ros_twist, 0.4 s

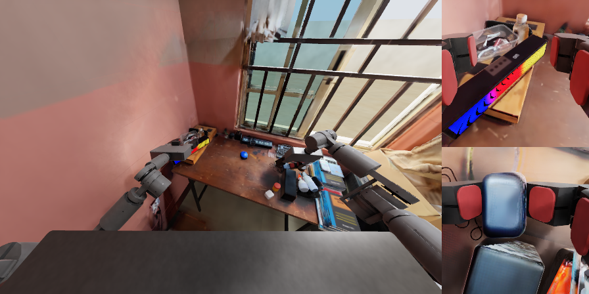R 740 -512 23, 34 -4 -94, -12 -99 0, 15. L 795 238 235, 90 -9 -43, -10 -100 1, 106. Base. Head 0 43. Camera 134 -1 795, 73 0 -68, 0 -100 0

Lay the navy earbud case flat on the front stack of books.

right_twist: {linear: {x: -0.005, y: 0.002, z: 0.005}, angular: {x: -0.01, y: 0.00, z: 0.02}}
right_gripper: {position: 0.006}
left_twist: {linear: {x: 0.000, y: 0.000, z: 0.000}, angular: {x: 0.00, y: 0.00, z: 0.00}}
left_gripper: {position: 0.106}
cmd_vel: {linear: {x: 0.000, y: 0.000}, angular: {z: 0.000}}
head: {pan: 0.00, tilt: 0.00}
